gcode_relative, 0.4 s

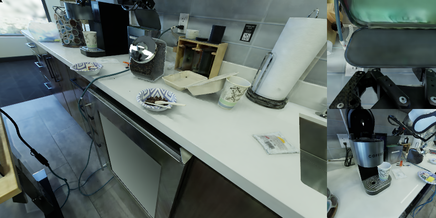R 900 73 309, 80 -3 -60, 5 100 1, 64. Camera 207 -673 282, 64 52 -56, 67 -73 10

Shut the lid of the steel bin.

G91 G1 X-45.6 Y1.5 Z5.6 A0.2 B6.4 C0.2 S63.7
